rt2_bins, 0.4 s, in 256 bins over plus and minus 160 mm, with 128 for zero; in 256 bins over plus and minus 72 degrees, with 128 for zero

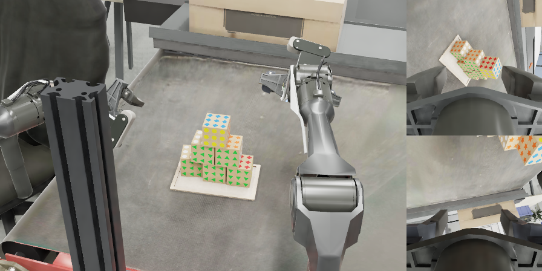R 495 -180 269, 77 19 -61, -7 97 22, 85. L 353 148 227, 73 -32 -60, 48 -37 79, 85. Camera -548 -284 913, 77 23 -59, 28 -96 0

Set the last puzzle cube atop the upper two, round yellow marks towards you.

0 128 129 129 128 127 128 0 128 128 127 128 128 128 1
